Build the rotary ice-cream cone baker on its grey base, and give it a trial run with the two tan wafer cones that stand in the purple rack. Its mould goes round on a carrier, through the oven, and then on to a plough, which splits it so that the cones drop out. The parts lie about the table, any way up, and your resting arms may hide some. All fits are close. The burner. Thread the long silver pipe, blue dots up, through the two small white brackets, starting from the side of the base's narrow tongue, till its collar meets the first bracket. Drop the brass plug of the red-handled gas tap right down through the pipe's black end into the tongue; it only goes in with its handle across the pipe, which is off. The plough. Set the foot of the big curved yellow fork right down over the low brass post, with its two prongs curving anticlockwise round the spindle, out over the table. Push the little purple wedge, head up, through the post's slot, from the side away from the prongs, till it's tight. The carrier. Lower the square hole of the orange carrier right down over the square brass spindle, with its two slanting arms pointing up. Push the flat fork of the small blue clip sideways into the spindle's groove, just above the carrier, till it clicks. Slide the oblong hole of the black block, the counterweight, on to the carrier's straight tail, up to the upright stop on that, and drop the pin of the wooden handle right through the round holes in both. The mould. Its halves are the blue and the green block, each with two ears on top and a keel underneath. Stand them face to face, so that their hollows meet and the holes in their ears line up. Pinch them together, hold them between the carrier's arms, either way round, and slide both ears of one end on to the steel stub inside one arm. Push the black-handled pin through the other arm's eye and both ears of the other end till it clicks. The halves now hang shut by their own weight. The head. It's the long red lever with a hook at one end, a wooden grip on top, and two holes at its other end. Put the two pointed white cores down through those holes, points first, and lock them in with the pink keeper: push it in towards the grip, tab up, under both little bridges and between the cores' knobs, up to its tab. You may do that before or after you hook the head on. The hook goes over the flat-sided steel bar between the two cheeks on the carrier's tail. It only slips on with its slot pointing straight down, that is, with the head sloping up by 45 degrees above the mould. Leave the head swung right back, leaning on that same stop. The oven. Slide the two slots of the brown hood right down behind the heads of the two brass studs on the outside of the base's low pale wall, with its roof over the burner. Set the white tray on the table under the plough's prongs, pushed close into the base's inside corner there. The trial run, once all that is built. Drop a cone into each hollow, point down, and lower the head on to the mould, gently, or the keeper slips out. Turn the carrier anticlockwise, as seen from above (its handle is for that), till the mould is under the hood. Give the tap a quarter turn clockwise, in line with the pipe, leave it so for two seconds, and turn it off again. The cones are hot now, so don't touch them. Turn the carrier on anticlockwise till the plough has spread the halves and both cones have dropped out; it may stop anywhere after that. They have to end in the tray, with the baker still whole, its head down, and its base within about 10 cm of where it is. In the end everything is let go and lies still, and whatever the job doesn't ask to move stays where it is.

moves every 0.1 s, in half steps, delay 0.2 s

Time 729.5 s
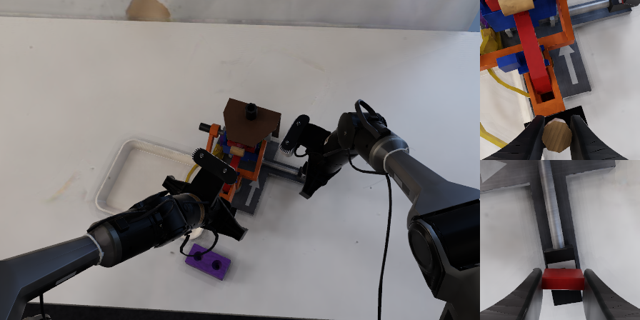C564 R530707343478597513556502583029 L487690321527587541581502441020

R500512492498544500500
R500512492496544500500
R500512492496544500500
R500512494496546500500
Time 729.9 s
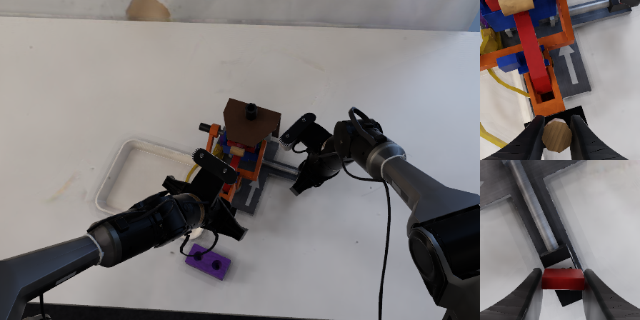C564 R530707343482597518574502567029 L487690321527587541581502441020

R500512492498546500500
R500512492498546500500
R500512492498544500500
R500512494498544500500
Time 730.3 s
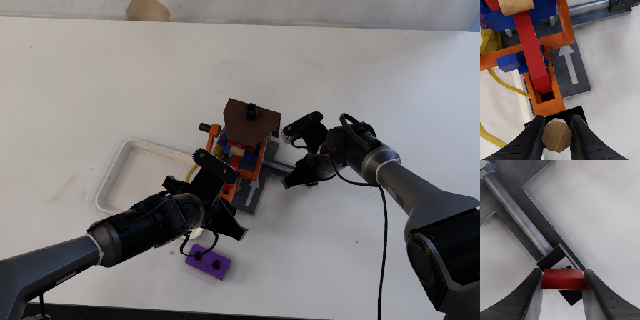C564 R530707343487597521589502545029 L487690321527587541581502441020

R500512494498544500500
R500512494498544500500
R502512494498544500500
R502512494498546500500
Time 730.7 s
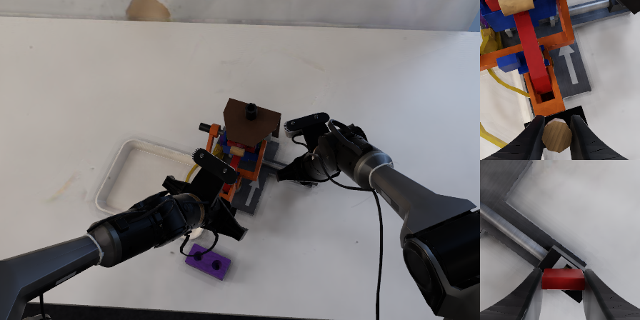C564 R530707343493597524597502522029 L487690321527587541581502441020

R502512494498546500500
R502512494496544500500
R502512494496544500500
R502512494496544500500
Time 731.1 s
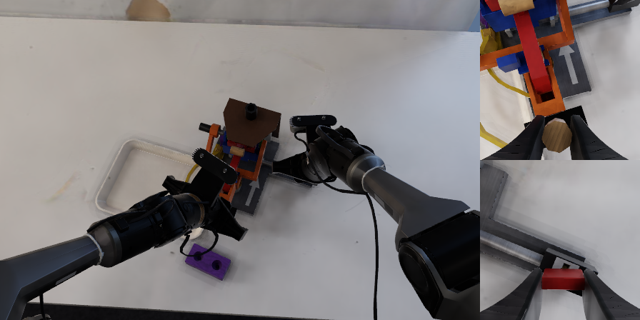C564 R530707343498597526600503497029 L487690321527587541581502441020

R502512494496542498500
R502512494496538498500
R502512494496528498500
R502512494496522498500
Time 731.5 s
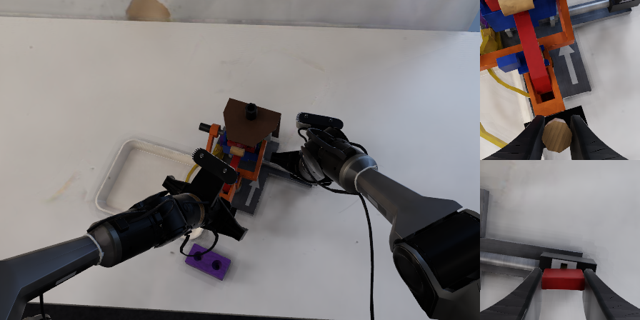C564 R530707343504597526596503474029 L487690321527587541581502441020

R502512494496512496500
R502512494496506496500
R502512494
R502512494
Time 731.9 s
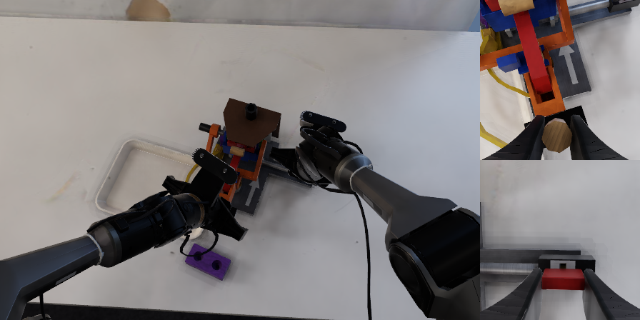C564 R530707343506597525594504465029 L487690321527587541581502441020

R502512494
R502512494
R502510494
R502510494
R502510494
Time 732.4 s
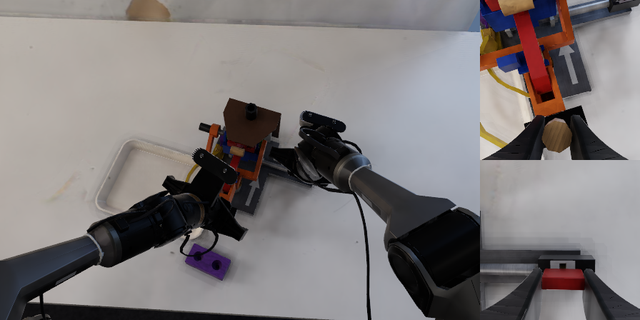C564 R530707343506597525593503465029 L487690321527587541581502441020

R502510494
R502510494
R502510494
R502510496
R502508496
R502508496
R502508496
R502508496
R502508496
R502508496
R502508496
R502508496
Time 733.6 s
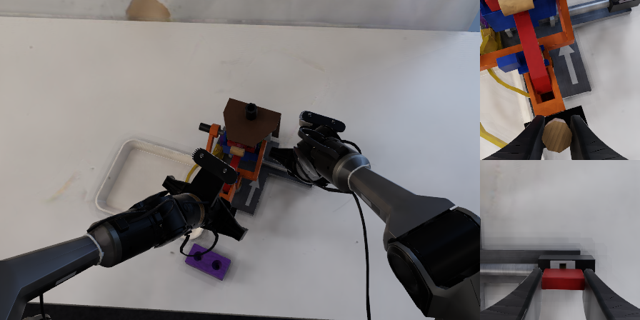C564 R530707343507597525594503465029 L487690321527587541581502441020

R502508496
R502508496
R502508496
R502508496
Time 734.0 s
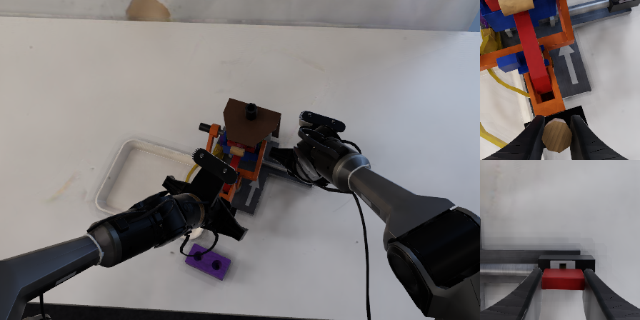C564 R530707343507597525594503465029 L487690321527587541581502441020

R502508496
R502508496
R502508496
R502508496
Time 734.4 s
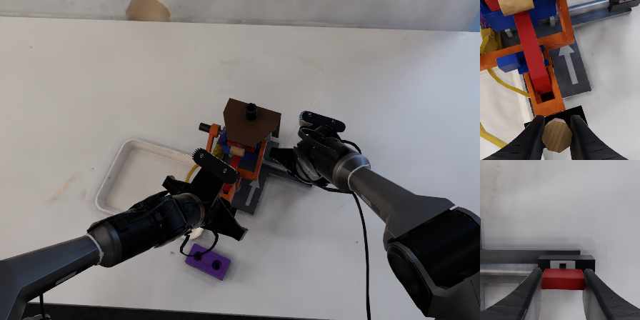C564 R530707343507597525594503465029 L487690321527587541581502441020

R502508496
R502508496
R502508496
R502508496
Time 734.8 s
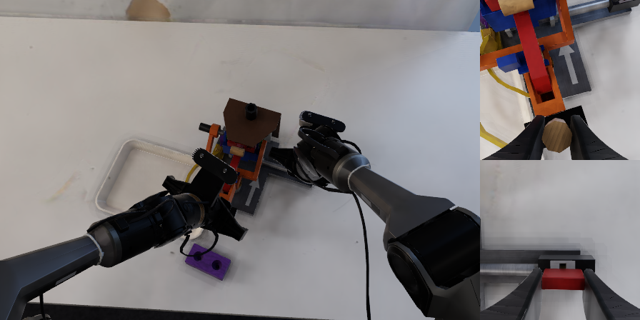C564 R530707343507597525594503465029 L487690321527587541581502441020

R502508496
R502508496
R502508496
R502508496
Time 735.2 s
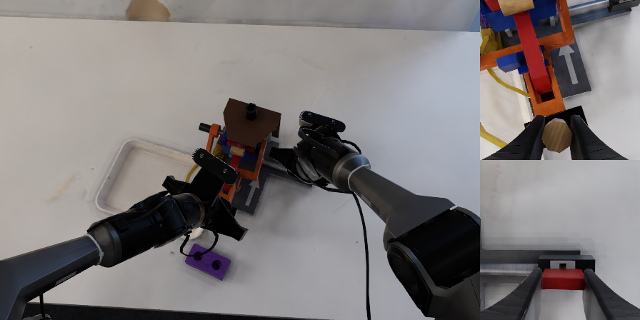C564 R530707343507597525594503465029 L487690321527587541581502441020

R502508496
R502508496
R502508496498492500500
R502508496498484498500
R502508496498472498500
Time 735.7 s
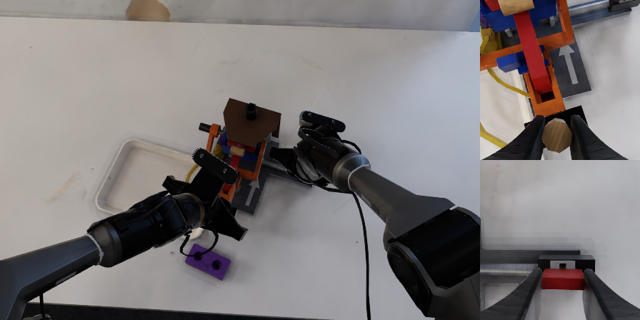C564 R530707343507597525594502465029 L487690321527587541581502441020

R504508496498462500500
R502508496498456500500
R502508494498454502500
R502508494500454502500
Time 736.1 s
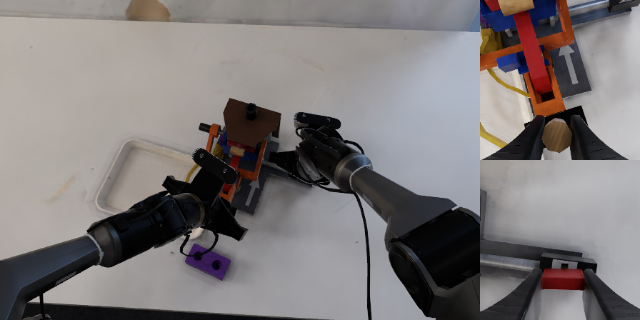C564 R530707343504597525599501484029 L487690321527587541581502441020

R500508494500454502500
R500508496500456500500
R500508496500456500500
R502508494500456500500
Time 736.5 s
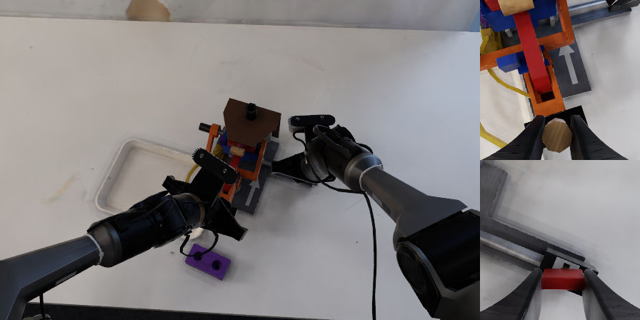C564 R530707343497597525600501509029 L487690321527587541581502441020

R502508494500454502500
R502508494498454500500
R502508494498454500500
R502508494498454500500
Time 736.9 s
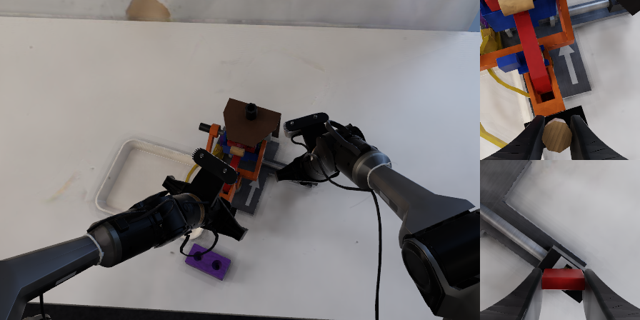C564 R530707343490597523594501534029 L487690321527587541581502441020

R502508494498454500500
R502508494498454500500
R502508494498454500500
R502508494498454500500
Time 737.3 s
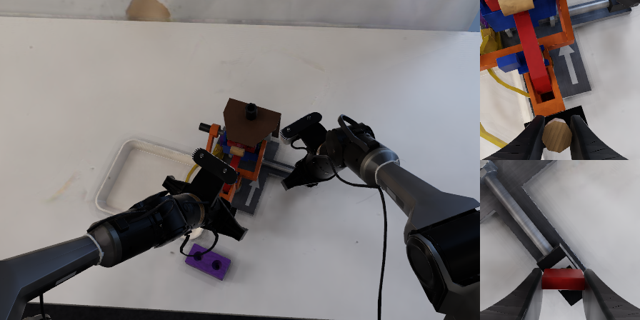C564 R530707343485597520582501557029 L487690321527587541581502441020

R502508494496454498500
R502508494496454498500
R502508494496454498500
R502508494496454500500
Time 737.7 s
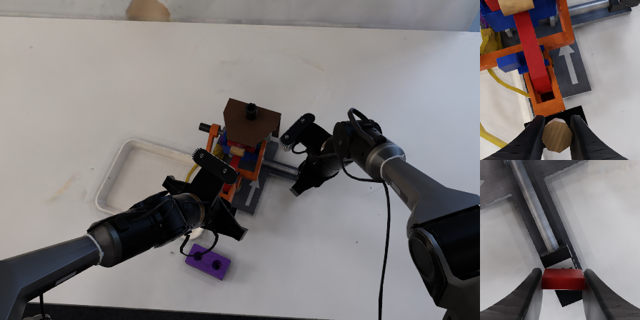C564 R530707343480597516565501576029 L487690321527587541581502441020

R500508494498454500500
R500508492498462500500
R500508492498470500500
R500508494496478500500
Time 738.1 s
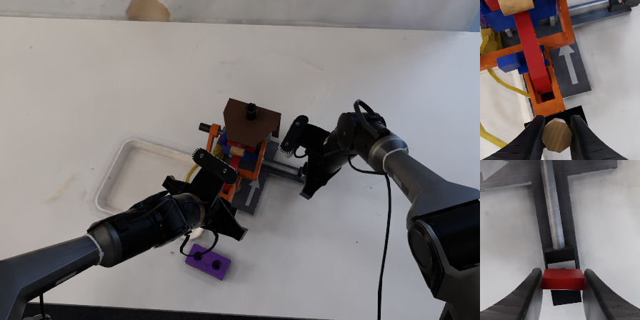C564 R530707343477597511544500590029 L487690321527587541581502441020

R500508494496484500500
R500508494496490500500
R500508494496494500500
R500508494
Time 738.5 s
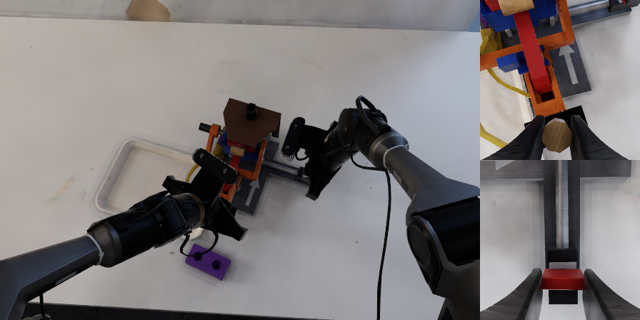C564 R530707343477597508535501594029 L487690321527587541581502441020

R500508494
R500508494
R500508494
R500508494
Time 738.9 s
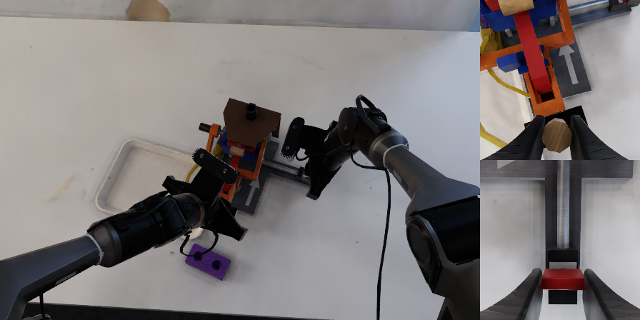C564 R530707343477597508535501594029 L487690321527587541581502441020

R500508494
R500508494
R500508494
R500508494
R500508494
R500508494
R500508494498500500514
R500508494498500500512
R500502496498500502506
R500488502
R500484504
